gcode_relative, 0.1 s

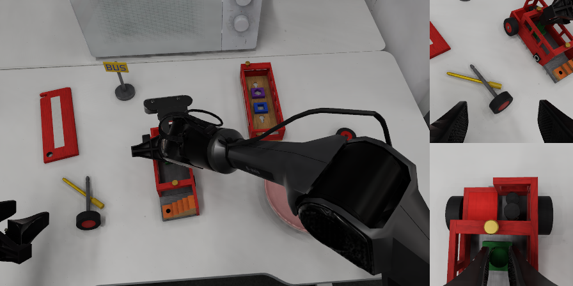R 385 5 76, 49 16 -85, 14 -98 -11, 15. L 216 224 178, 63 -40 -67, -42 -90 15, 59. Camera 0 -54 693, 53 -4 -85, -7 -100 0

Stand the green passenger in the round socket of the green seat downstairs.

T1 G91 G1 X-0.2 Y0.4 Z-0.3 A-0.5 B-0.9 C-0.2 S10.0
T2 G91 G1 X0.0 Y0.0 Z0.0 A0.0 B0.0 C0.0 S60.0
